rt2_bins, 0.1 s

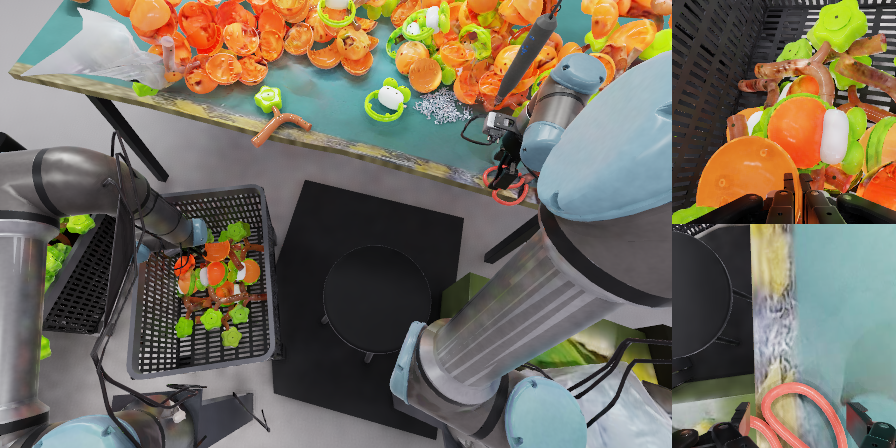R 500 -452 763, 0 0 -100, 91 -40 0, 80. L 508 386 305, -19 -36 -91, -32 90 -29, 7. Camera 82 -12 1490, 39 -6 -92, -8 -100 3

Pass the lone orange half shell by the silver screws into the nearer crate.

0 128 128 128 128 128 128 21 128 128 128 128 128 128 180
